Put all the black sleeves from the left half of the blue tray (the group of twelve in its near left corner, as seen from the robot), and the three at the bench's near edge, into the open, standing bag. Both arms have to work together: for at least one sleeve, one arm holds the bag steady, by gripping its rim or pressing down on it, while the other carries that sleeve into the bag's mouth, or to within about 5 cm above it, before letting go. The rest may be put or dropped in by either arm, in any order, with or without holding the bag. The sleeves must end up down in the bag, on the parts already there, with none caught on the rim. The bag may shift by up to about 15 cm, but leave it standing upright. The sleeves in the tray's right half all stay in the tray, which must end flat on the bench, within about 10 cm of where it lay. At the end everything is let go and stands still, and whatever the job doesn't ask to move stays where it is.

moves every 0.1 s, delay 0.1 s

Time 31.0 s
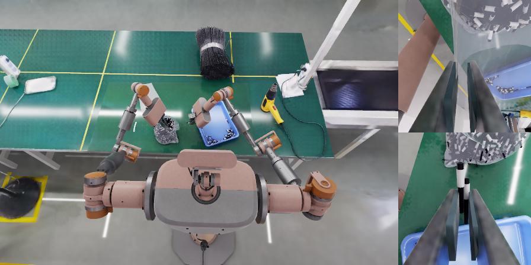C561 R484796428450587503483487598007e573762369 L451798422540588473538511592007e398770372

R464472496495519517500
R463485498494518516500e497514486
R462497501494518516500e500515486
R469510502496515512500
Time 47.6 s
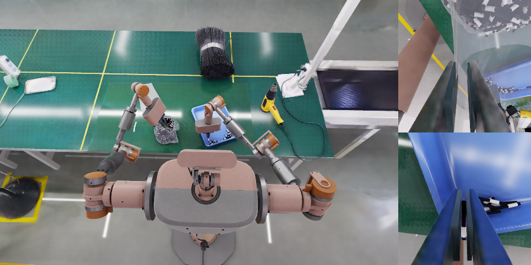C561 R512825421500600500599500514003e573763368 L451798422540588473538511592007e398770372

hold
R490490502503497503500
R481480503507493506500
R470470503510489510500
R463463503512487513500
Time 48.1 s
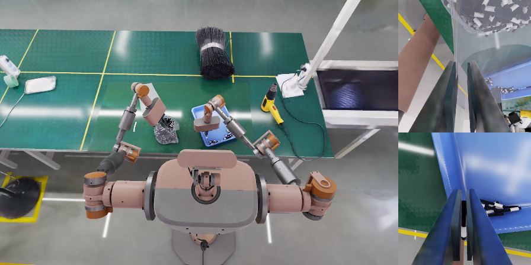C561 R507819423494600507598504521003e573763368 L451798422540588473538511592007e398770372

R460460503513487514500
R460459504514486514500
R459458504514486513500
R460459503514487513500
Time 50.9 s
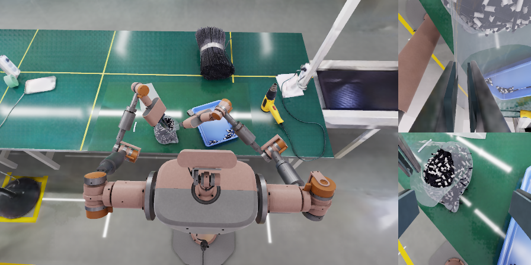C561 R482787425449578536574519564078e585770366 L451798422540588473538511592007e398770372

R548524494495508493500
R548524495495508493500
R547524495495508493500
R547524494494508493500
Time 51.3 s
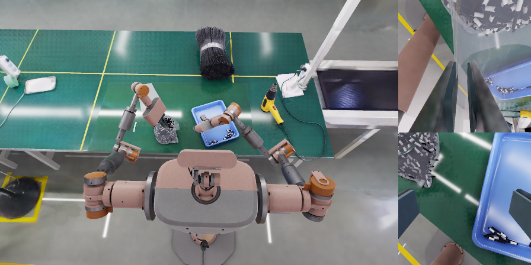C561 R500796422460584536582516555078e593774364 L451798422540588473538511592007e398770372

R548524494494508493500
R548525494495509493500
R537533496496507494500
R527541497496505495500
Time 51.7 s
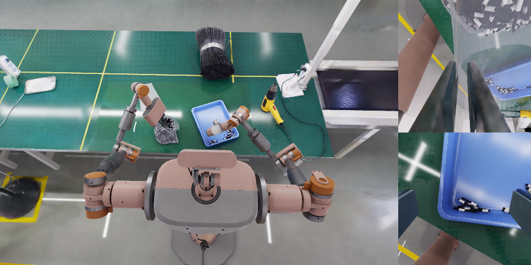C561 R520806419473591532590511542078e603778360 L451798422540588473538511592007e398770372

R514538497497503497500
R504532498
R501518499
R501506499
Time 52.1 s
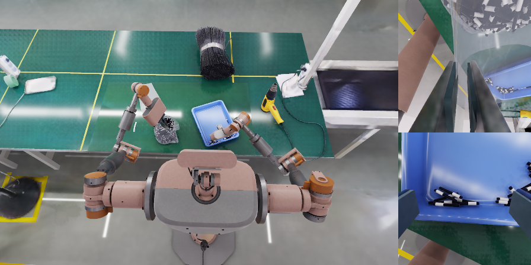C561 R527822418479593530592509537078e607782354 L451798422540588473538511592007e398770372

hold
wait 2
R493510498500501499500
R487520496500502499500
R489525496
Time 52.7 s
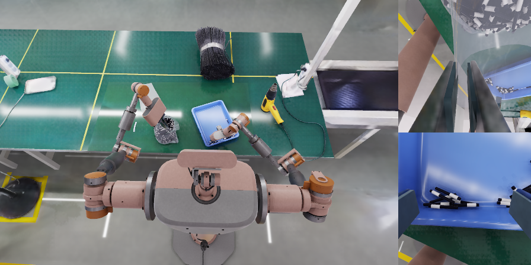C561 R526825418480593531593508536078e606783353 L451798422540588473538511592007e398770372

R493527496
R497521498
R500514499
R500508499
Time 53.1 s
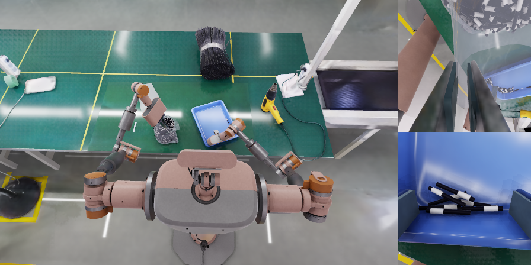C561 R523834417480593530593508536078e604785350 L451798422540588473538511592007e398770372

R500505499
R500502500500500500493
R500501500500500500493
R500501499500500500486
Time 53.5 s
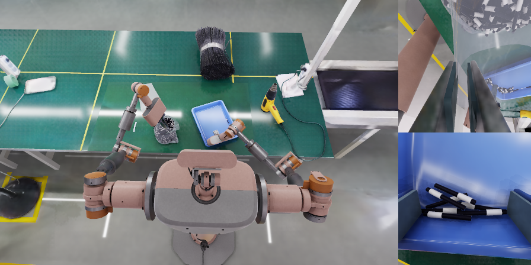C561 R523836417480593531593508536073e604786350 L451798422540588473538511592007e398770372

R500501499500500500486
R500500500500500500486
R500500500500501500486
R500501500500501500486
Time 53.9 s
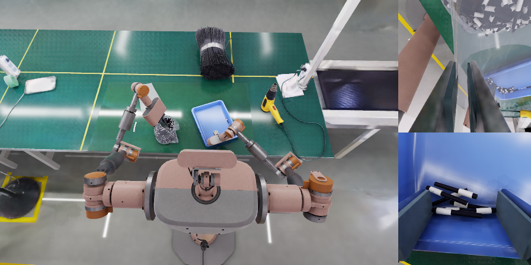C561 R522836417480593531593508536051e604786350 L451798422540588473538511592007e398770372

R500500500500500500486
R500500500500500500486
R500500500500500500486
R500500500500500500486
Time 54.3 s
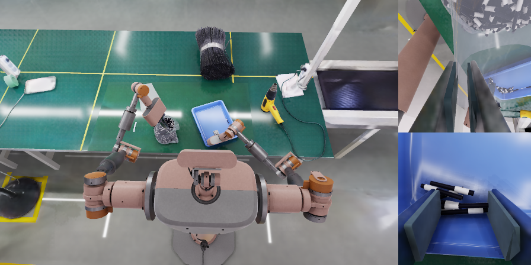C561 R523836417480593531593508536038e604786349 L451798422540588473538511592007e398770372

R500500500500500500493
R500500500500500500493
R499493502500500500493
R498487503
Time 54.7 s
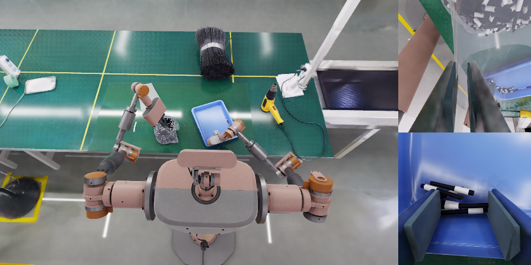C561 R523836417480593531593508536038e604786350 L451798422540588473538511592007e398770372

R498476504
R498467505
R498472504
R499481502
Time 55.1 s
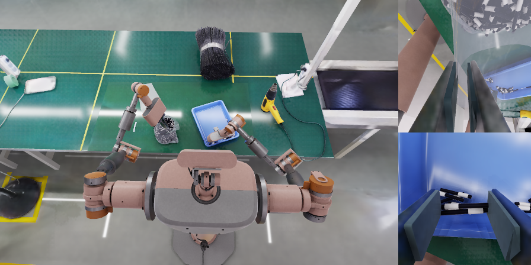C561 R523827418481593531593507536038e603783353 L451798422540588473538511592007e398770372

R500491500
R500497500
hold
hold
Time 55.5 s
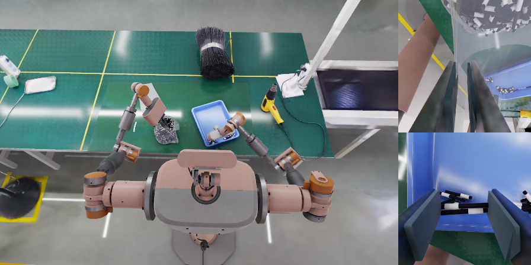C561 R523823418481593531593507536038e602782355 L451798422540588473538511592007e398770372

R490493501502497501490
R481486502504494503490
R469477503506491504490
R462472504507489505490
R458469504508487506490
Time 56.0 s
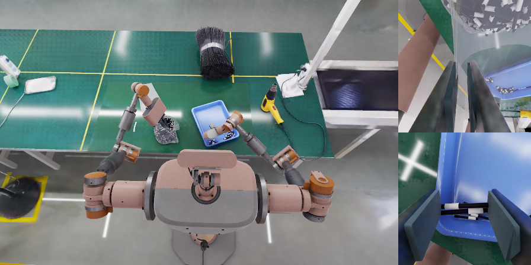C561 R516818420475591534590508543038e600781357 L451798422540588473538511592007e398770372

R458469504508487506490
R458468504508488506490
R458468504508488505490
R458469504507487505490
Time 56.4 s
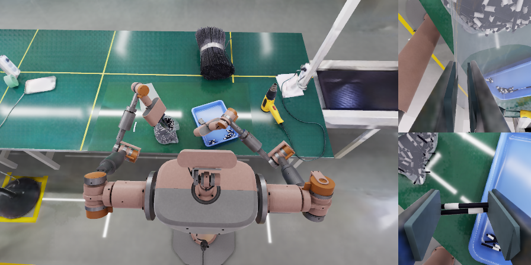C561 R495803422459583539578509562038e593776362 L451798422540588473538511592007e398770372

R457469504507487506490
R457469504508488506490
R457470504508487506490
R455484508508486506490
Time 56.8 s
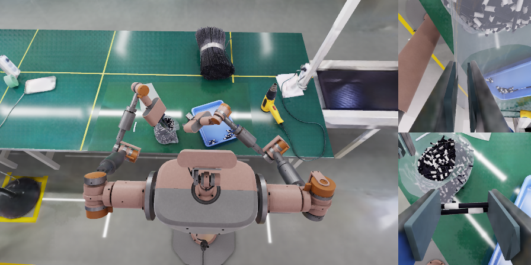C561 R477790425445574539563506577038e586771366 L451798422540588473538511592007e398770372

R453497511509486507490
R465509510506490505490
R476516508504493503490
R488511504502496501514
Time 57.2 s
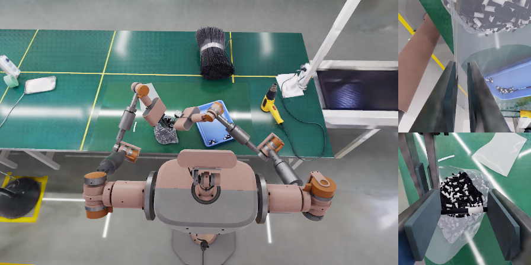C561 R461788429434566536548501588038e580768367 L451798422540588473538511592007e398770372

R497504501500500500512
hold
hold
hold
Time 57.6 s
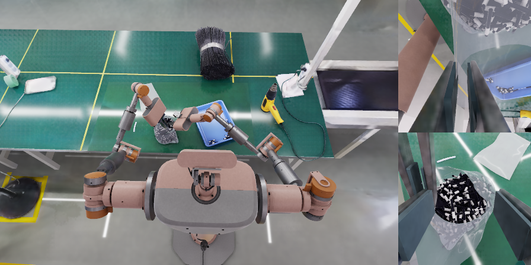C561 R459791430432565535546500589050e579768367 L451798422540588473538511592007e398770372

hold
hold
hold
hold
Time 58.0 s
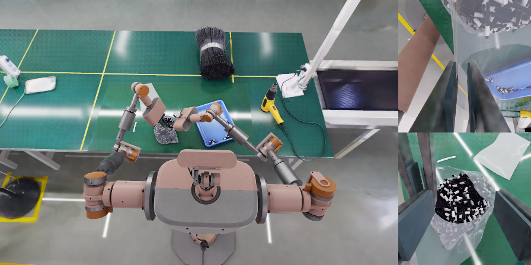C561 R459791430432565535546500589050e579767367 L451798422540588473538511592007e398770372

hold
R510493496497503498500
R520485492494506495500
R534486489491511491513
R546492488488514488513
R549507489488514487500
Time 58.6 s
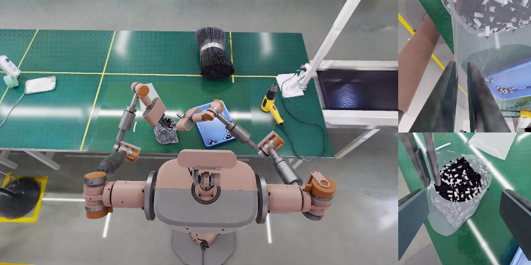C561 R469787425443575534557506582062e580766369 L451798422540588473538511592007e398770372

R548519491488515488500
R548525491488515488500e504507495
R548526491488514488500e503508494
R547526490487514488500
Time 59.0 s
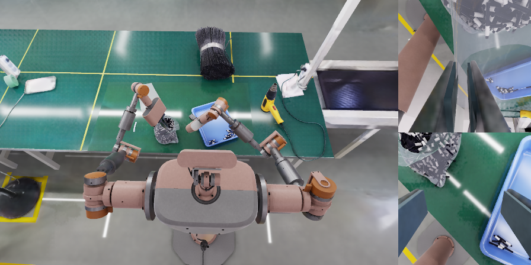C561 R490795420466589529575508565063e582766369 L451798422540588473538511592007e398770372

R548527491487514488500
R548527491487515488500
R548527491487515488500
R539534492489512490500
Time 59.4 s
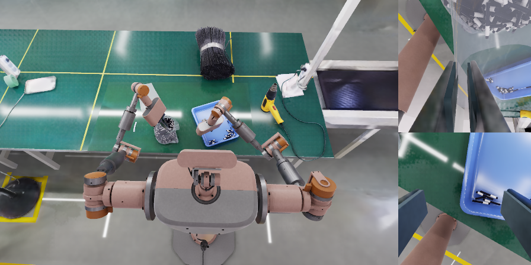C561 R510806415487598515589505546063e585768368 L451798422540588473538511592007e398770372

R530542494491510492500
R516539496495506495500
R505534499498502498500
R501519499
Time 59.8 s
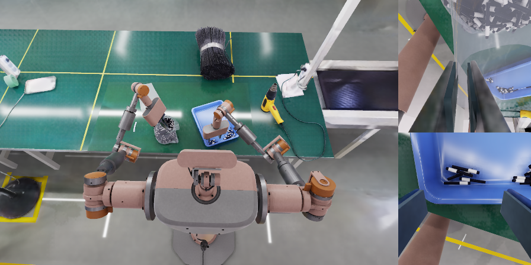C561 R521822413497600506594501534063e587771365 L451798422540588473538511592007e398770372

R500506499
hold
hold
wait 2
R504503503500500499460
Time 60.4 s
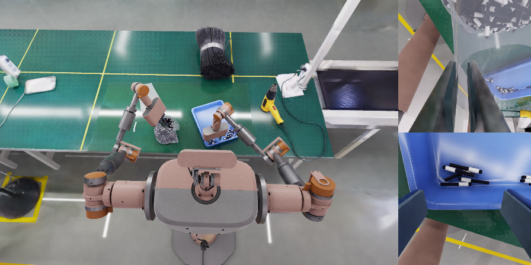C561 R521825413498600505594500533063e587773364 L451798422540588473538511592007e398770372

R507506505500500499460
R508508506499500500460
R509508506499500500473
R510508507500501500493
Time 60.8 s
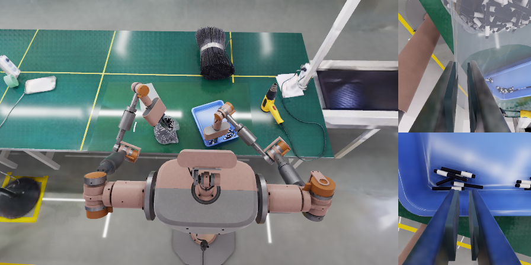C561 R523827415499600505594500534004e588773364 L451798422540588473538511592007e398770372

R509508507
R509508506
R509508506
R509509506
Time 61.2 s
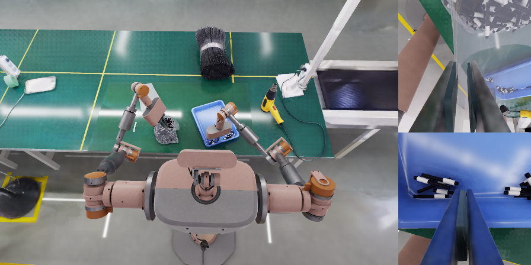C561 R527830418498600505594500533000e591773364 L451798422540588473538511592007e398770372

R509509506500500499500
R505511503
R502514501
R501513500
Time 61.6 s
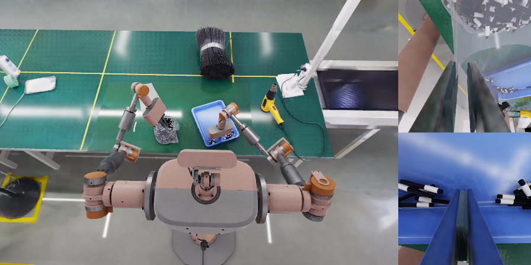C561 R529834419499600505594500533000e592774364 L451798422540588473538511592007e398770372

R500510500
R495505498
R491501496
R489500496
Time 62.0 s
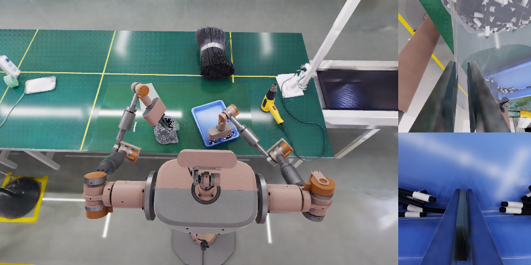C561 R529838420499600505594499533000e591774363 L451798422540588473538511592007e398770372

R489501496
R489501496
R488500495
R492492496
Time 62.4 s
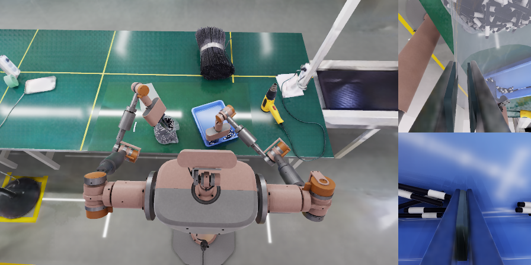C561 R525838418500600505594498533000e588774363 L451798422540588473538511592007e398770372

R498483499
R494476496498500499540
R488472493497500499540
R486476492497499499540
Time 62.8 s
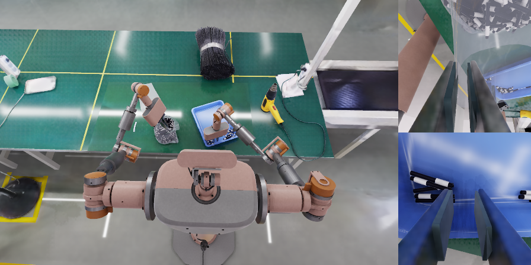C561 R522831416501600503594499533029e586772365 L451798422540588473538511592007e398770372

R487482492497500499519
R493491496
R498497499
hold
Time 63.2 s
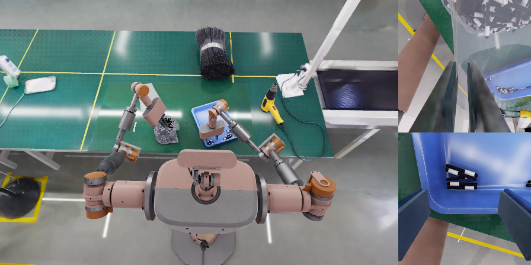C561 R517825413501600500594499534058e581768367 L451798422540588473538511592007e398770372

hold
hold
R497503500501500501520
R495505500502500501520
R494506498503500501500
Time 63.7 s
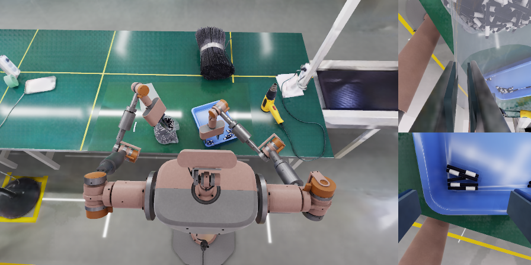C561 R517825414500600500594500534074e581768367 L451798422540588473538511592007e398770372

R494506498
R494506498502500501500
R494506499503500501500
R496514499
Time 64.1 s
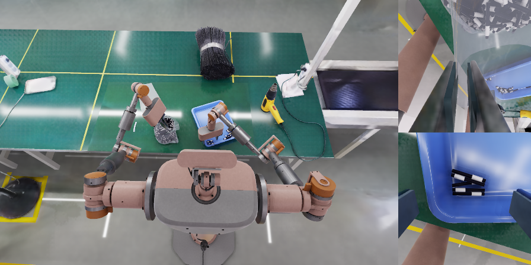C561 R515828414499600504594500533078e581771365 L451798422540588473538511592007e398770372

R499522499
R500521499
R500517499
R500512500
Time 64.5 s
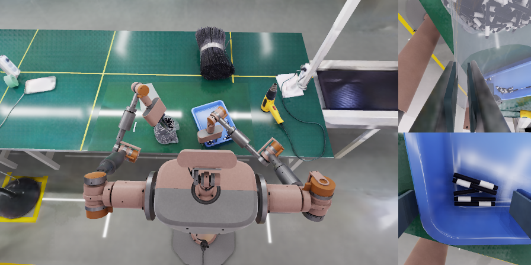C561 R514835413499600505594500533078e581773363 L451798422540588473538511592007e398770372

R500510500
R495505499e500497503
R492502497e497495504
R494500501
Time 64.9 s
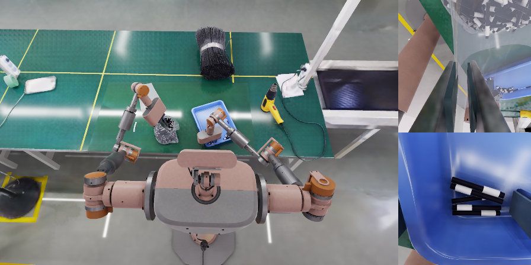C561 R514838414500600506594498533078e580772363 L451798422540588473538511592007e398770372

R494500503
R493500505
R493500507
R491500507
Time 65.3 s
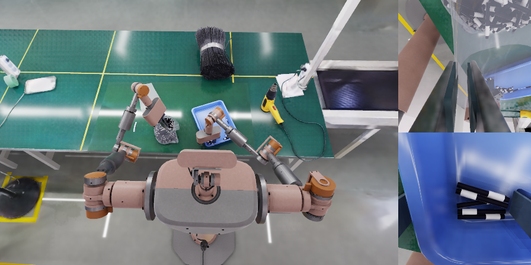C561 R512838414500600505595498532079e579771364 L451798422540588473538511592007e398770372

R490500507
R490500507
R490500507
R494488505
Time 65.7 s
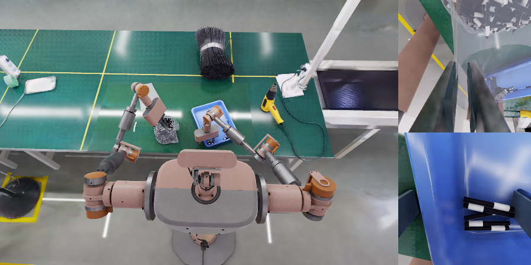C561 R510838417501600505595498532079e575768365 L451798422540588473538511592007e398770372

R497476502
R502472500499506501500
R506473501499511501500
R509483501499517500500
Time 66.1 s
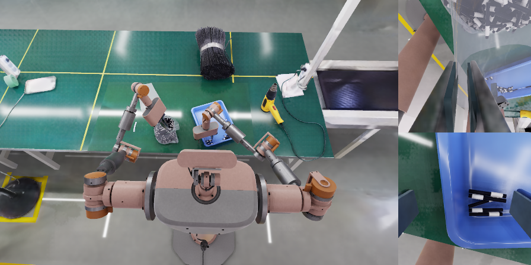C561 R508830417499600504596500528079e575766367 L451798422540588473538511592007e398770372

R511492500498522500500
R512496499497522500479
R513497500498523500479
R510497500498518500494
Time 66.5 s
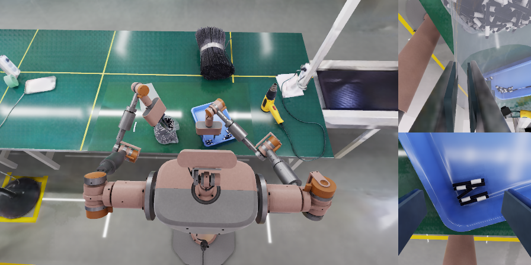C561 R513826417500600502600500495062e576766367 L451798422540588473538511592007e398770372

R507497499498513500500
R503498499499507500500
hold
hold
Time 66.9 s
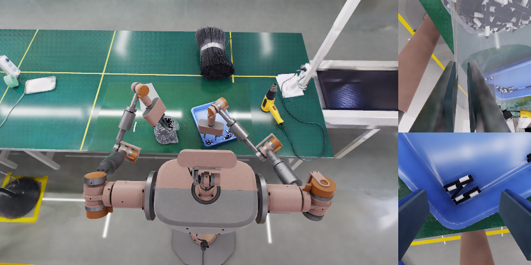C561 R515825417500600500598500478059e577767366 L451798422540588473538511592007e398770372

hold
R501500501500491500460
R501500502500481500460
R502501502500472500480
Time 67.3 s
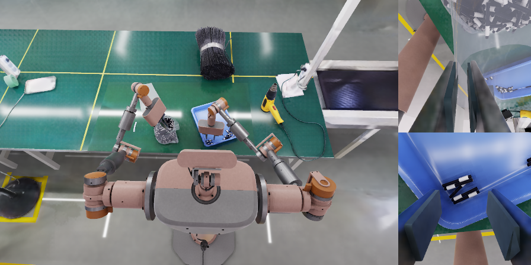C561 R516825417500600500599500485038e577767366 L451798422540588473538511592007e398770372

R502500502501465500495
R503500503501463500500
R503500503500462499500
R503500504500462499500
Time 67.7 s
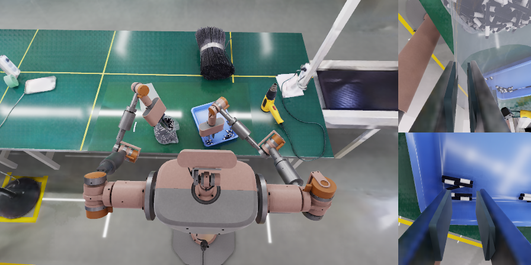C561 R516825418500600500591500543020e581765370 L451798422540588473538511592007e398770372

R503500503500462500500
R503501503500462500500e503499502
R503501503501462500500e501500500
R501500503501463500500
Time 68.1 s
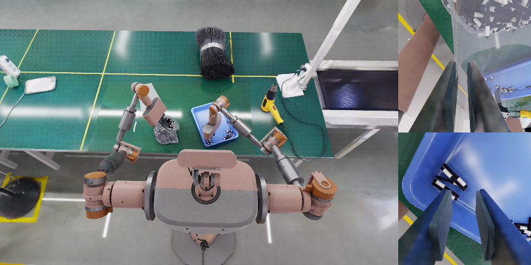C561 R518825420500600500550500587019e583762372 L451798422540588473538511592007e398770372

R501501502500462500500
R502501502500462500500
R503502502500463499500e499502498
R503515503500472499500e495509492
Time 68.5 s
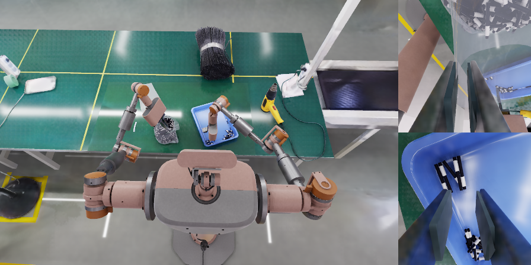C561 R518825420500600500491500600019e585761373 L451798422540588473538511592007e398770372

R501527501500482500500
R501518499500491500500
R501505499
hold
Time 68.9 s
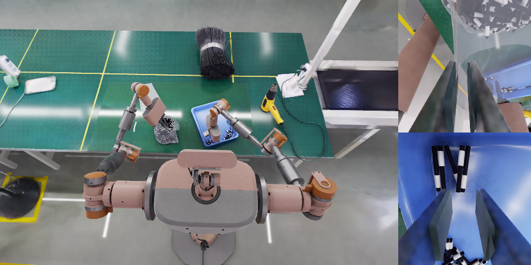C561 R519832421501600500468500595019e584764371 L451798422540588473538511592007e398770372

hold
R499507501
R499514501
R500514500
R500512499e494508492
